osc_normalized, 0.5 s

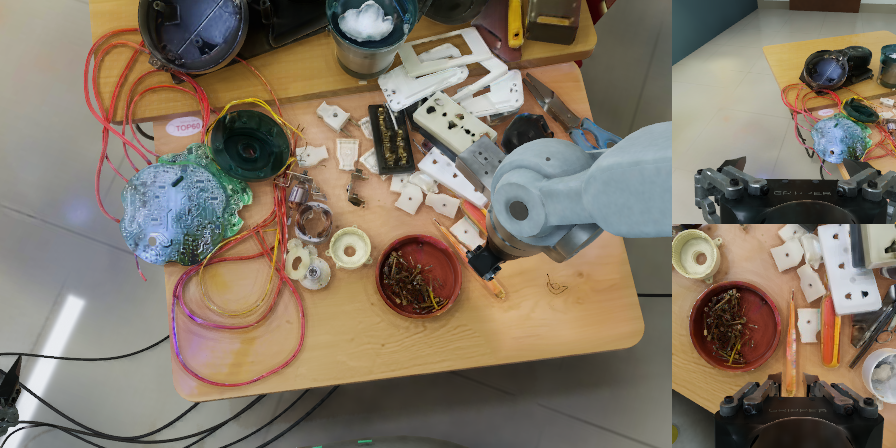R 354 -215 53, 0 0 -100, 52 -85 0, 23. L 300 347 249, 79 -18 -59, -25 -97 -4, 104. Camera 132 8 1073, 28 -4 -96, -14 -99 0

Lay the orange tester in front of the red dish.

[-0.021, -0.016, -0.132, 0.002, 0.001, 0.000, 0.55, 0.000, 0.000, 0.000, 0.000, 0.000, 0.000, -1.00]
